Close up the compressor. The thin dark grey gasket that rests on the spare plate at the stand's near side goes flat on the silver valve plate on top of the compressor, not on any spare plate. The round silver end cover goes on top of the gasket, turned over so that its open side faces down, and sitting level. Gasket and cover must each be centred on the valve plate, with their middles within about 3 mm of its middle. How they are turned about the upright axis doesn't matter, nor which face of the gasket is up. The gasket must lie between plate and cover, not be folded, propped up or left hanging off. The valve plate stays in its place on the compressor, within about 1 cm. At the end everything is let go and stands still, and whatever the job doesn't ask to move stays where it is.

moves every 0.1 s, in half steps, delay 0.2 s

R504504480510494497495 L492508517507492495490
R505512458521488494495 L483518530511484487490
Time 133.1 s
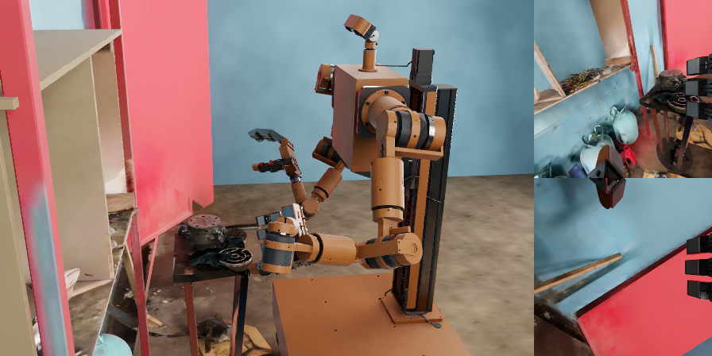C521 R490687804407536491510502400114e581685811 L494682587406533491481470593121e571669561

R512520431533480490493 L470526555518474480496e515522530
R516524411544476487490 L464536572525466473493e519530544
R519526401548472487493 L461538580529462471496
R519528401548472487490 L461540582529462471493
R519528403548472487492 L459540580527462471496
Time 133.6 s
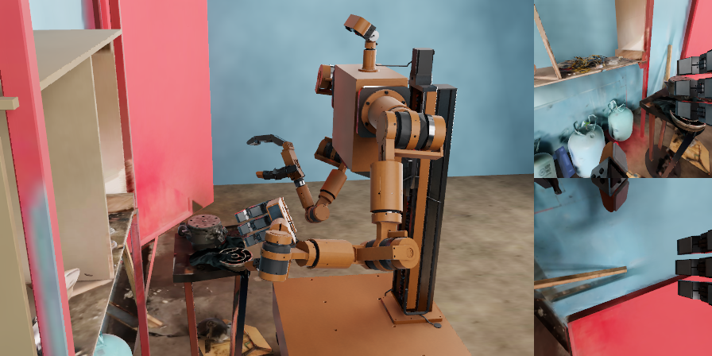C521 R493690789411545488525526407096e584685814 L488688600416550480457460581101e572674570

R517530405548472487490e535490526 L461540580527464471493
R514532407546474487493e532490522 L461540580527464471496
R510536409544476487490 L461542580530462469493
R504540412542476488492 L461542580530462469496
R498544413541478490491 L461542580527464471493
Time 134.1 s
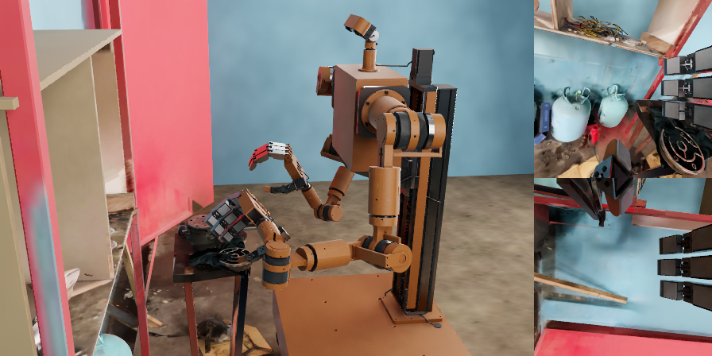C521 R497696764420559490549556433072e590683821 L477697622441576473424459550084e575682594

R491546417539480490496 L463540580527464471496
R487548416535480490495 L465542581527464471493
R483552420535480490500 L465542579525466473496
R481554421535480492500 L465542581525468473494
R470560426531484493496 L465542579525468473496
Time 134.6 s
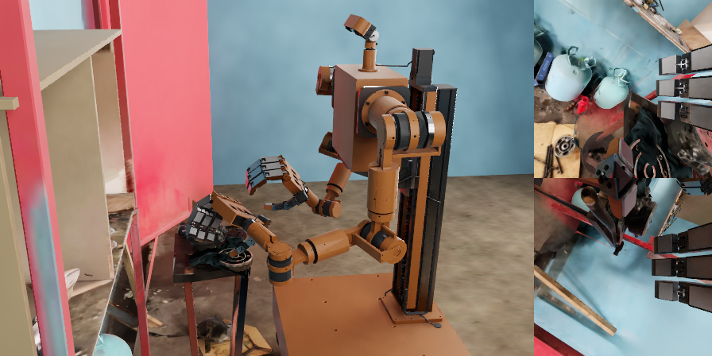C521 R495707742427568497565568466060e588682826 L466706644470594480405472512068e578682620

R462566429527486493495e436512479 L467542579523470472493e512482556
R461560437523488494500e436510477 L474538570519476478496e513490532
R464552446519490496500 L479534558514480483495
R476536463514492498500 L486524537509486489500
R487524476510496497500 L493514523507492493500e505502492
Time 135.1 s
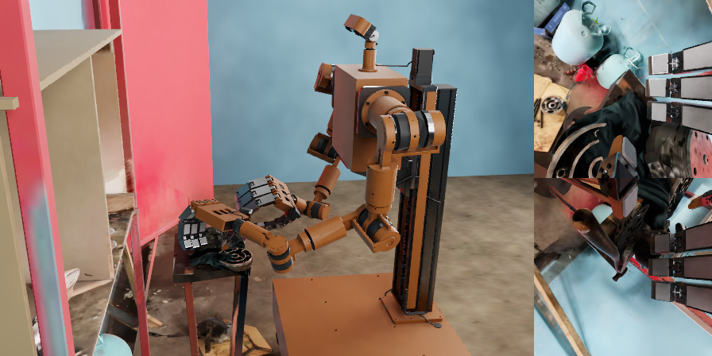C521 R487721724431572504572569492054e576684823 L458715664494600496401493484053e580677636

R493514491 L499510508503496494500e508510481
R496508498 L502510498
R500506500 L500508496
R500506500 L502506496
R500506500 L502506496
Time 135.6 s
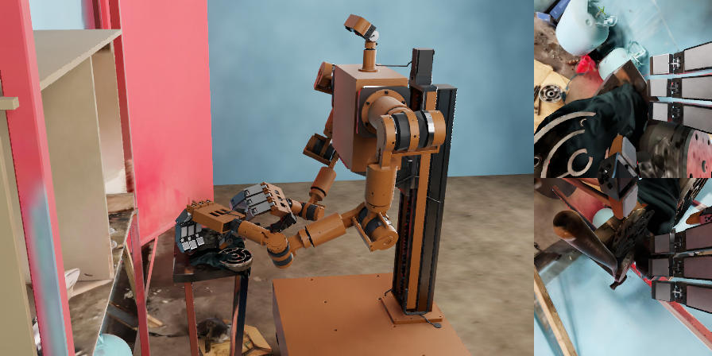C521 R485725720432573506573568497054e572685820 L456717669498600500402499479054e580677638

R500506500 L502506496
R500504500 L502504498
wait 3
R496508498 L502508498500502500500
R494516495 L504516498500504500500
R495520493 L506522497500506500496e500516460
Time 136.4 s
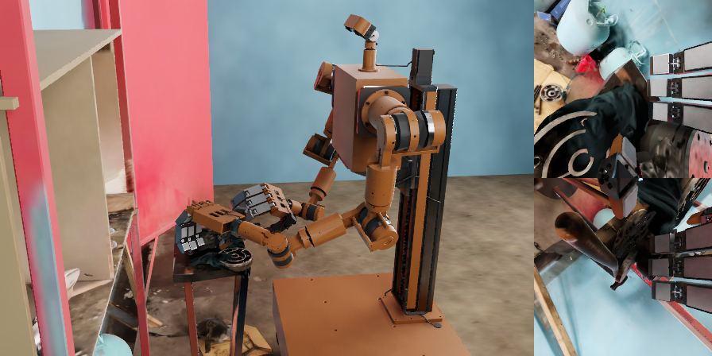C521 R485726720432573507573568498054e571685820 L456718669499600500402499479054e580677638

R495522493 L506524497502506502500e501518452
R494520495 L507526495500506500500
R496514496 L504516496
R498514498 L504514498500502500500
R500516500 L504518498502504502500e497506473
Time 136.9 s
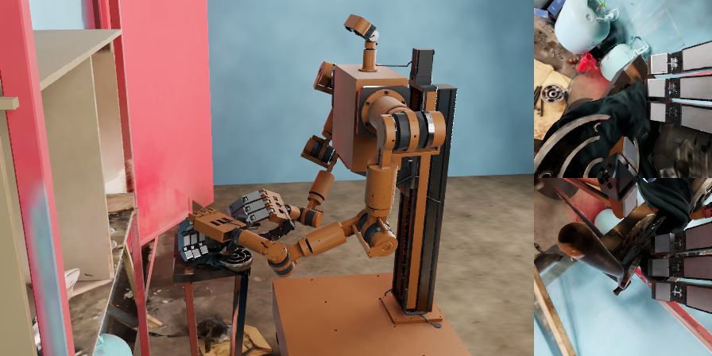C521 R483731719432573507573568498054e569686815 L458724667499600500401499483049e579679630

R500516500 L504518498e496508467
R500510498 L500512496
R503506494500498500492 L500510500
R503504492500498500492 L500512500
R503504492e508502481 L500512500
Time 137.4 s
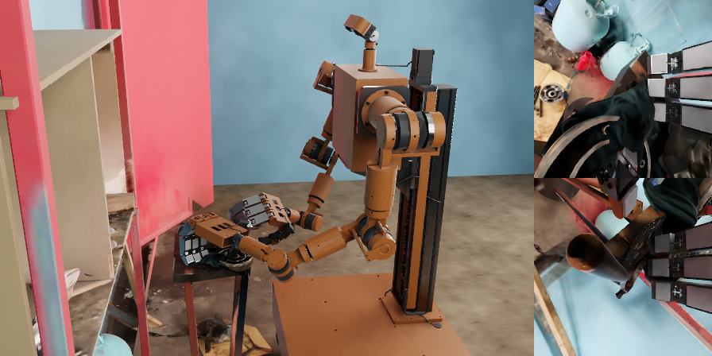C521 R483734718432573506573568498049e568686811 L459729667499600501401499485049e579680626

R503500492498500500488e512502483 L500506500500500500489e500504484
R505498491500500500490 L500504500498500500489e502504480
R503498490
R503498492
R502498496
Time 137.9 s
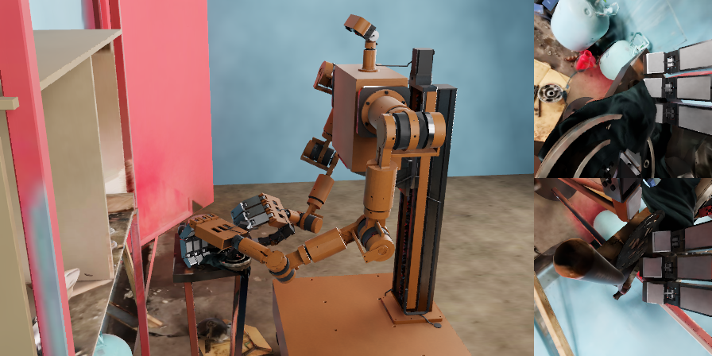C521 R483734716432573506573569498036e569686808 L459730667498600501401499486038e578681624

R502500496500500500489 L500502500500500500488
R501500494500500500490 L500500500500500500488
R501498494 Le500502486
R503498494 Le500502484
R502500496
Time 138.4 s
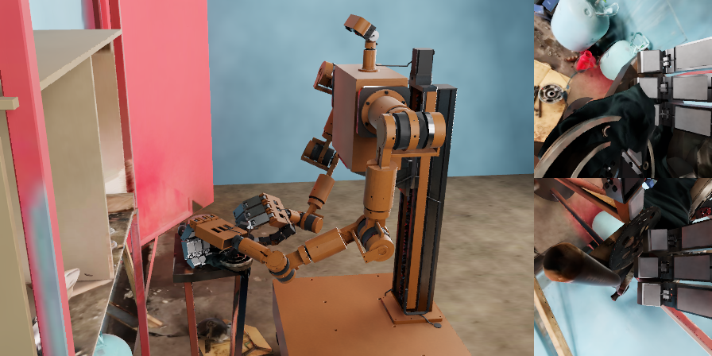C521 R484733715431573506573569498025e569686808 L459730668499600501401499486025e578681624

R500500496
R500500496
hold
R502500498500500500488 L500500500500500500488
R502500496500500500488 L500500500500500500488
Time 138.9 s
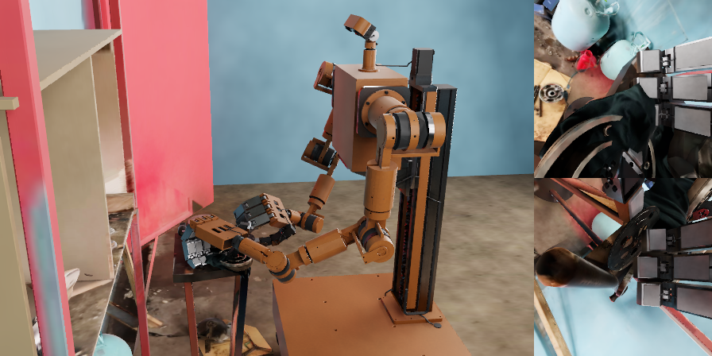C521 R484733713432573506573569498025e569686807 L459730667499600501401499486025e579681622

R502500496
R502498496 Le500502486
R502498496 Le500502484
hold
R502500498500500500489 L500500500500500500490
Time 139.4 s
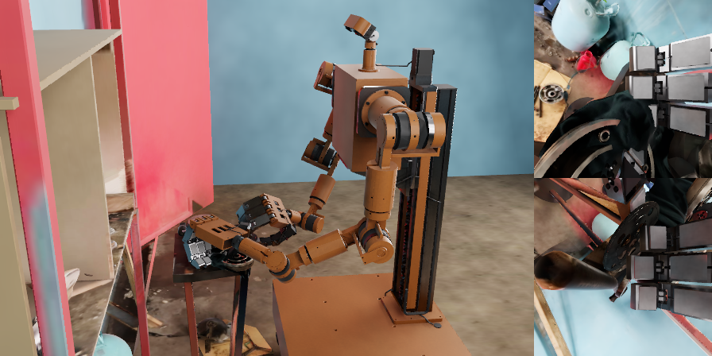C521 R484733713432573506573569498013e569686807 L459730667499600500401499486012e579681621

R504502500500500500489 L500502500500500500490
hold
hold
hold
hold
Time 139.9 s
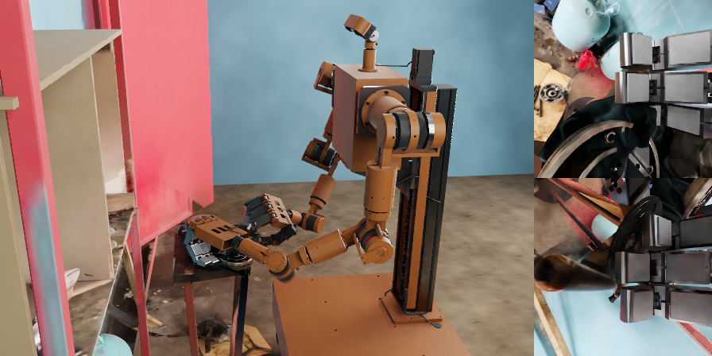C521 R485733712432573506573569498000e570686807 L459731667499600500401499485000e579682620

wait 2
R504492500 L500492500
R508482501 L502486498
R514466502 L505472494
R516456504500502502500 L505462491
R510434503501504508500 L508456483
